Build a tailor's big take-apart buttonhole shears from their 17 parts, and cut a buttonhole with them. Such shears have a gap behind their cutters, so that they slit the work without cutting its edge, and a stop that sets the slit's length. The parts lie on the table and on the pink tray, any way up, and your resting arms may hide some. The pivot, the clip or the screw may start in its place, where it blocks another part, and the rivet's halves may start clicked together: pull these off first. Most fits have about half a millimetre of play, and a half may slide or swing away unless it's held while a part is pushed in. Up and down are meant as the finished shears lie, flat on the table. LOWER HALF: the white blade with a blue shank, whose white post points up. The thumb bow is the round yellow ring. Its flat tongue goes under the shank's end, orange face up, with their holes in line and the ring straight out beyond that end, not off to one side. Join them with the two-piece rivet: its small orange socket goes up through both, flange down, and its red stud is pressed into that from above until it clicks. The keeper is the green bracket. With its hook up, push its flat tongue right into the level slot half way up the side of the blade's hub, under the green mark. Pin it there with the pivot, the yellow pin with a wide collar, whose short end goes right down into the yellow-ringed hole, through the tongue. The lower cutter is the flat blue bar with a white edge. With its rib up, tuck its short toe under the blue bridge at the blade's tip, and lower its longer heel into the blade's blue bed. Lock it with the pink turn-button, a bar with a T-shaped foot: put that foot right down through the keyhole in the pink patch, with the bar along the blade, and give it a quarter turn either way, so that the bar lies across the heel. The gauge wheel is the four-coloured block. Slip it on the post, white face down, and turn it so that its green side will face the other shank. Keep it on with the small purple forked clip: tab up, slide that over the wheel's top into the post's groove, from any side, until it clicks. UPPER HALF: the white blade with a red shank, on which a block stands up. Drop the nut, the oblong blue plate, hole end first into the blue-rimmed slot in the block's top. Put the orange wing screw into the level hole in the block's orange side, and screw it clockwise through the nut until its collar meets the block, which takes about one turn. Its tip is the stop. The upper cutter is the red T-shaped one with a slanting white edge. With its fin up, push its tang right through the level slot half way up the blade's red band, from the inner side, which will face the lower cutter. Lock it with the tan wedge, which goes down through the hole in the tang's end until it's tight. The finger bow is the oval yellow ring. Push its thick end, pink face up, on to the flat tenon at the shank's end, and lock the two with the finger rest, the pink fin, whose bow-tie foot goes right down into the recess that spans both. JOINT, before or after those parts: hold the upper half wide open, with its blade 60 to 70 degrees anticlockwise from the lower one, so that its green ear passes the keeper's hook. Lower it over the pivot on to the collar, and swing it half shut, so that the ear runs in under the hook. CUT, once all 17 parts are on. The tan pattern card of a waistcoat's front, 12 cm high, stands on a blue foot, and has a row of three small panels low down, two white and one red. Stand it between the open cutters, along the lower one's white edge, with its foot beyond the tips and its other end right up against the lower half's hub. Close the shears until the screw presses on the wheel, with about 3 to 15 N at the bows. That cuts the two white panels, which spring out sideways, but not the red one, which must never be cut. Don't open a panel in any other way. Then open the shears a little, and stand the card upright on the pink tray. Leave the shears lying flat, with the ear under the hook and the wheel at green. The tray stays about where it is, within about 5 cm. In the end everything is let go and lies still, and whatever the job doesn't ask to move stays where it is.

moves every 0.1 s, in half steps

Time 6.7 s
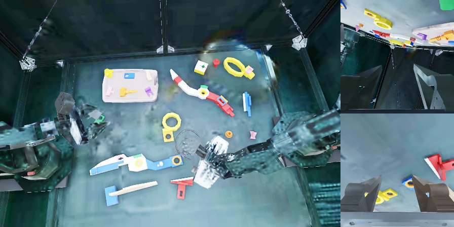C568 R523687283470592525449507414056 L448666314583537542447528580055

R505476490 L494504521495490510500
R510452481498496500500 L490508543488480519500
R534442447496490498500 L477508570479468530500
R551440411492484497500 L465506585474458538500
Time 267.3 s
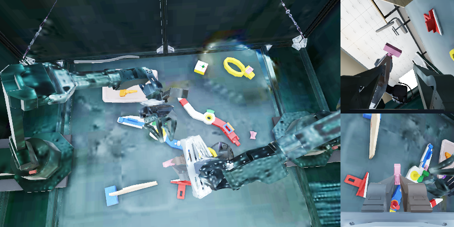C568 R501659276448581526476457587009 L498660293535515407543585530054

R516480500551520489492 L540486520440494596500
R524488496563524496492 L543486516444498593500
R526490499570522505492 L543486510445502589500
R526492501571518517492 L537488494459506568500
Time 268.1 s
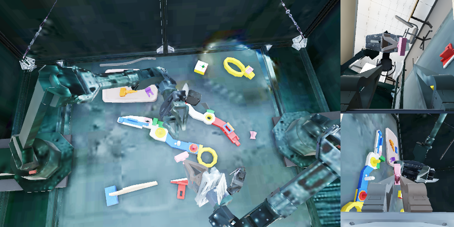C568 R509658277449531580506408539009 L508658298532498405467593486054

R519496506555486548492 L506494481500504498476
R509494511542486539492 L504496480502504498485
R503496514533486530492 L504496480
R501496510520490516492 L504496480
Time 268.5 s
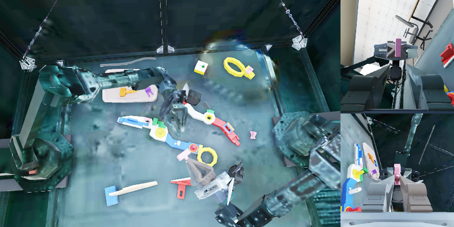C568 R511657278438495578528405516009 L508658298533497405467593486030

R501496506511496507492 L502496480502506498500
R501498506 L504494480502506498500
R502498504 L504496482
R501500506 L502496484
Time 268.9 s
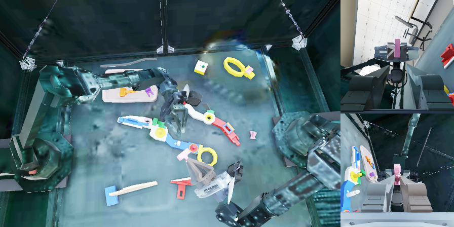C568 R511656278437492577530406515009 L508658297532498405467593487030

R501500506 L501496486
R501498506 L501496486
R501500506 L501496486
R501498506 L501496486
R501500506 L501496486
R501498506 L501496490
R501498506 L501496494
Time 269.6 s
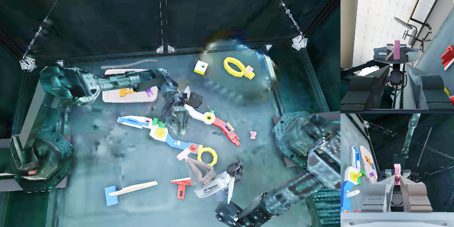C568 R511657279437492577530406514009 L508658296530498405467593487030

R501498506
R501500506
R501498506
R502500504
R502500502
hold
L502496480500496500500
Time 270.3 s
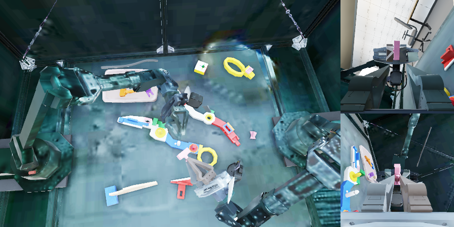C568 R511656279437491577530406514009 L508658296530498405466593487030

L504494464502494500500
L502494462
L504492464502496498500
L505494472
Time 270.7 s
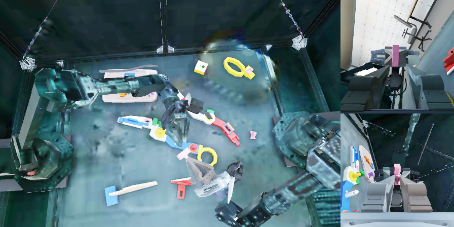C568 R511656279437491577530406513009 L509658290532499405466593488030

L506494477
L504496480
L504496482
L504494484
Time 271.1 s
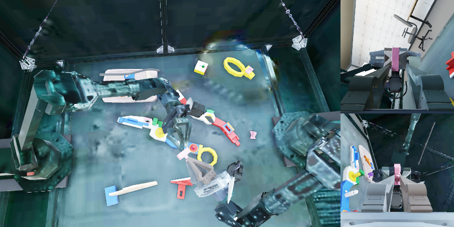C568 R511656279437491577530406513009 L510657286533499406466593487030

L504494482
L504496482
L503496486
L501496492
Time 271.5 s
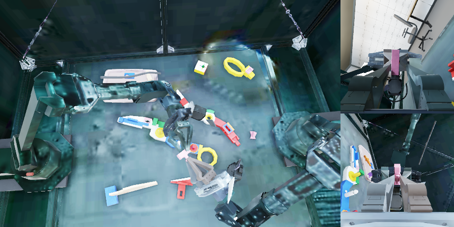C568 R511656279437491577530406513009 L511657284533499406466593487030

L500496498
L498496500
L498496500
L498496500
L498496500
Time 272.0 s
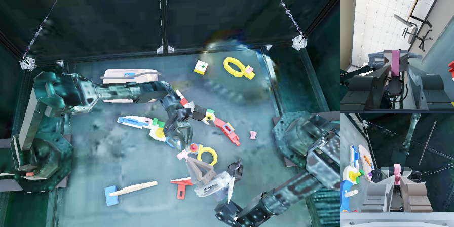C568 R511656279437491577530406513009 L511657284533499406466593487030

L498496500
hold
hold
L500500500500498500470
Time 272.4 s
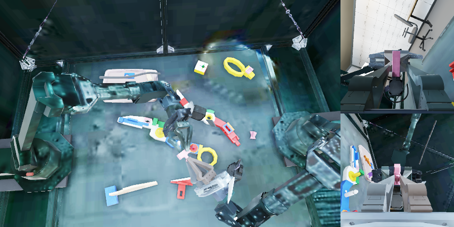C568 R511656279437491577530406513009 L511657284533499406467593487030

L500500500500498500470
L500500500500498500484
L500502500500500502489
L500502500500500502489
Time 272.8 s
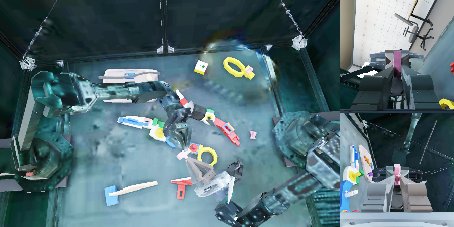C568 R511656279437491577530405513009 L511657284534499406467594487011

L500502500500500500489
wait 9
R500500500
R498500496
R498500496500500500521
R500500498500500500521
R498500498500500500516
hold
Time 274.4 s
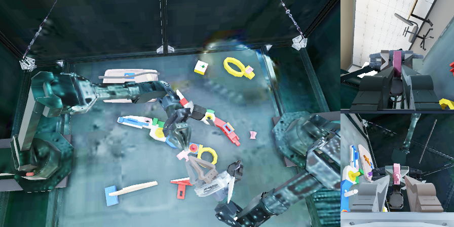C568 R511656279438491578530405513028 L511657284534499406467594487011

hold
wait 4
R512502479 L489508511504498524490
R530504461 L480514522507496549490
R532506447494504497500 L466516541516488578490
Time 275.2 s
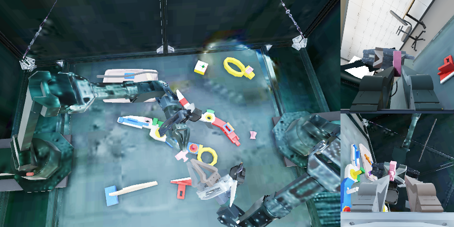C568 R514657276438491578530405513028 L509660284534509406447584489011

R526508442490510495500 L454516558522480595490
R493512471477526490500 L445522569528466603490
R464512498467538485500 L441526570530458604490
R448512521457544484500 L438530572532448600490
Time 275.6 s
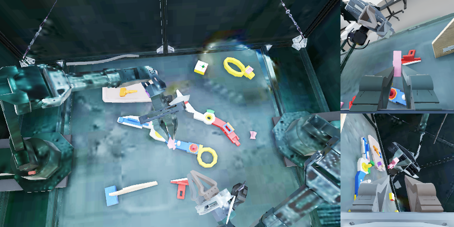C568 R512659270450507587525406522028 L500665295534545418409536482011

R444516534453548485500 L436534572532440596490
R446518537451548489500 L434536578535426586490
R448518537449546491500 L432536579536418578490
R454522537446546494472 L429542583540408564490
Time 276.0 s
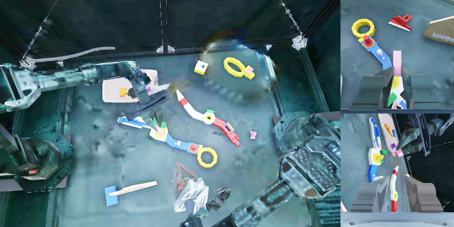C568 R503663276475532591526411539028 L490671306532575441414496449011

R456524542442548498472 L427546583541402554490
R459526546439550502485 L434556580538402538490
R463528546437550504500 L438564574538406524490
R471530549435552509500 L459566548527440513490
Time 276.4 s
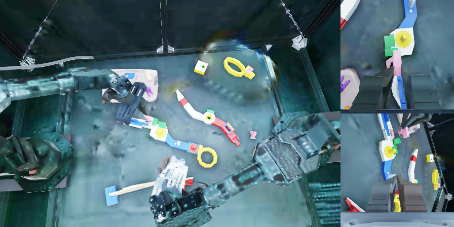C568 R496670284504566575542431559000 L477682321533593484468495405011

R475530550432552513500 L479562524516472504490
R483534551434552519500 L493540507506492503490
R487538549433552523500 L496526504
R497534548437550528500 L496516500
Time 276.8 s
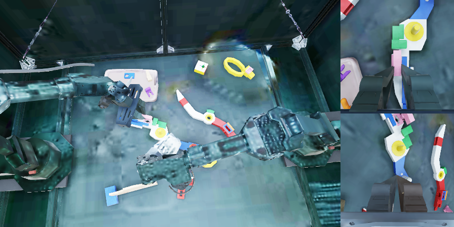C568 R494680294515590541567460563000 L476687323533594491475500403011

R505528545438548532500 L498514500
R514528538446544533500 L498512500
R516530536453542531500 L498512500
R516534524465532525500 L498512500
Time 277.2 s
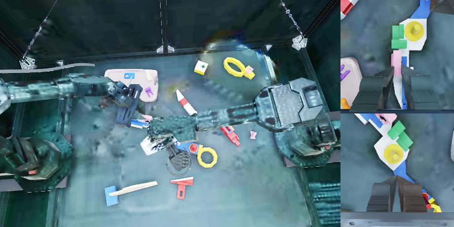C568 R496690302506599510585489551000 L475687323533594491475500403011

R516538516474526519500 L498512500
R510536503485516512500 L498512500
R504528498491510509500 L498512500
R502520496495506506500 L498512500
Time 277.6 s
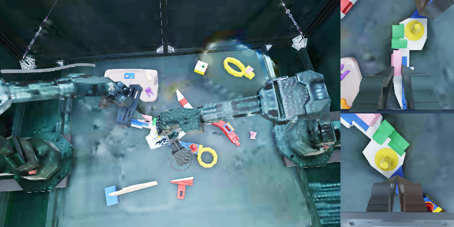C568 R498696304500600502589499545000 L475687323533594491475499403011

R507524495496504502500 L500508500
R506522497 L500504498
R506520497
R508520497
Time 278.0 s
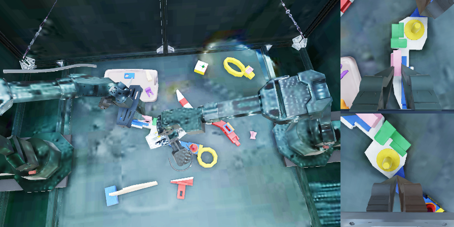C568 R497696304498600501589501545000 L475688323532594491475499403011

R508522497
R508522497498504498500
R509522495
R508520497
R510522497498504496500
R511522495498504496500
R510522497498504496500
R510522497498504496500
R510522497498504496500
R508520497
R510522497498504496500
R510522497498504496500 L502504500
R510522497498504496500 L502512502
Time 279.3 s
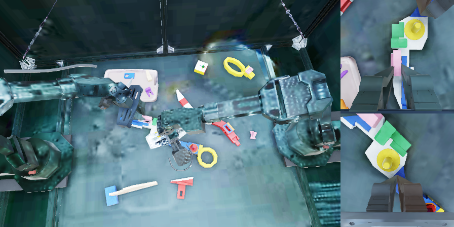C568 R497696304498600501589501545000 L475688323532594491475499403011

R510522497498504496500 L502516500
R510522497498504496500 L500514500
R510522497498504496500 L498508498
R510522497498504496500 L498504498
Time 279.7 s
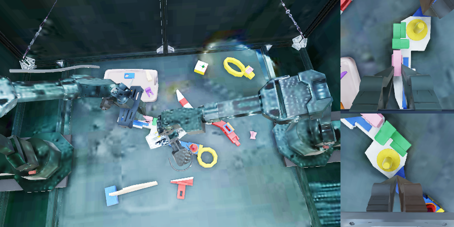C568 R497696304498600501589501545000 L476690323532594491476499403011

R511522495498504496500 L496504498
R510522497498504496500 L496504498
R510522497498504496500 L496504498
R510522497498504496500
R510522497498504496500 L496504498
R511522495498504496500
R510522497498504496500 L498504498
R508520497
R510522497498504496500
R510522497498504496500
R510522497498504496500
R508520497498504496500
R510522497498504496500
R511522495498504496500
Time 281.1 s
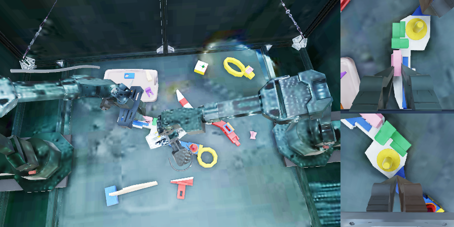C568 R497696304498600501589501545000 L476691323532594491475499403011

R510522497498504496500
R508520497498504496500 L498498500
R508520497498504496500 L496498500
R510520497498504496500 L498498502
R511522495498504496500 L500496502
R510522497498504496500 L500496502
R511522495498504496500 L500496502
R510522497498504496500 L500496502
R508520497498504496500 L500496502
R508520497498504496500 L500496502
R510522497498504496500 L500496504
R512522497498504496500 L500496502
R510522497498504496500 L500496502
R508520497 L502496502
R510522497498504496500 L502496502
R511522495498504496500 L502496502
R511522495498504496500 L502496502
R508520497 L500496502
R510522497498504496500 L500504502
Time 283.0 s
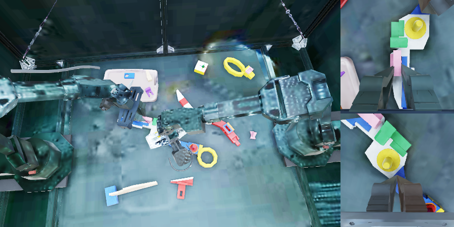C568 R497696304498600501589501545000 L475691323532594491475499403011

R511522495498504496500 L500510502
R510522497498504496500 L500510504
R510522497498504496500 L498516502
R510522497498504496500 L496522502
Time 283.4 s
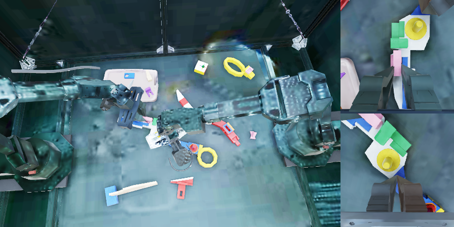C568 R497696304498600501589501545000 L476691323533594491475500403011

R510522497498504496500 L498520502
R510522497498504496500 L496526502
R508520497498504496500 L494530501
R511522495498504496500 L494530501
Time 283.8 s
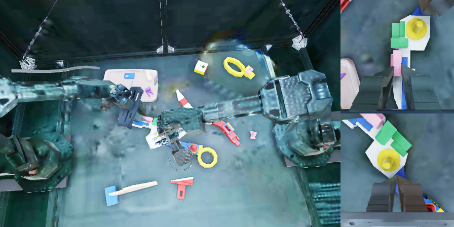C568 R497696304498600502589501545000 L476691323534594491475500403011

R510522497498504496500 L494530501
R511522495496504496500 L492528499
R510522497498504496500 L492530499499500506490
R510522497498504496500 L492528499
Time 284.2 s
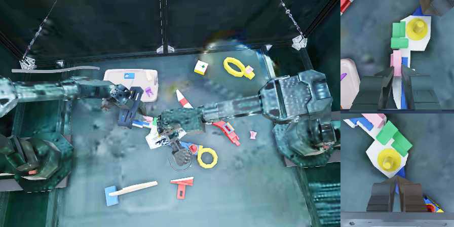C568 R497696304498600501589501545000 L476691323535593492475501403011

R508520497498504496500 L492528499499500506490
R510522497498504496500 L490528499497500506490
R510520497498504496500 L492528499497500506490
R510522497498504496500 L492528499497500506490
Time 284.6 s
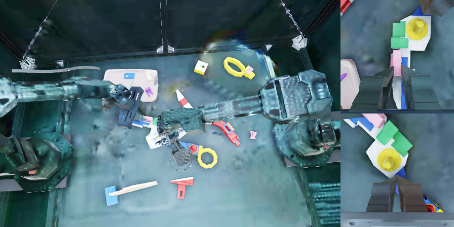C568 R497696304498600501589501545000 L476691323535593492475501403011

R510522497498504496500 L490530497497498506490
R510522497498504496500 L490530497497498508490
R510522497498504496500 L492528497497500508490
R508520497 L492528499499500506490
R510522497498504496500 L490528497497498506490
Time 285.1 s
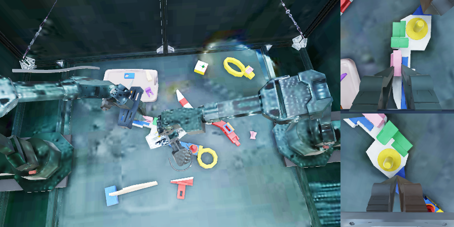C568 R497696304498600501589501545000 L476691324535593492475501403011

R511522495498504496500 L490528497497498506490
R508520497498504496500 L492528499497498506490
R510522497498504496500 L492526499497498506490
R510522497498504496500 L492528497497500506490
R510522497498504496500 L496518500500500504490
R510522497498504496500 L500510500
R510522497498504496500 L500506500500500502490
R510522497498504496500 L502500500500500500490
R510522497498504496500
R510522497498504496500
R511522495498504496500 L502502502500500500514
R511522495496504496500 L502504502500500500505
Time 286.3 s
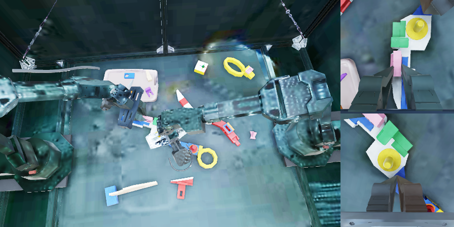C568 R497696304498600501589501545000 L476691324535593492475501403015

R510522497498504496500
R508520497
R510522497498504496500
R511522495498504496500
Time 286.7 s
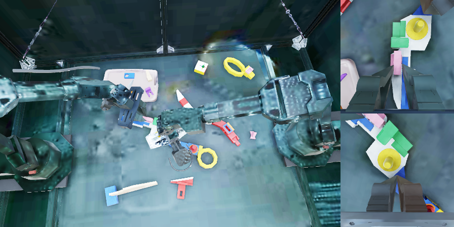C568 R497696304498600501589501545000 L476692324535593492475501403016

R510522497498504496500
R508520497
R511522495496504496500
R510522497498504496500
R511522495498504496500
R508520497498504496500
R510522497498504496500
R510522497498504496500
R510522497498504496500
R510522497498504496500
R510522497498504496500
R510522497498504496500
R510522497498504496500
R510522497498504496500
R510522497498504496500
R510522497498504496500
R510522497498504496500
R510522497498504496500 L500504500500502502500
R508520497498504496500 L500510500499504506500
R508520497498504496500 L500516500499506508500
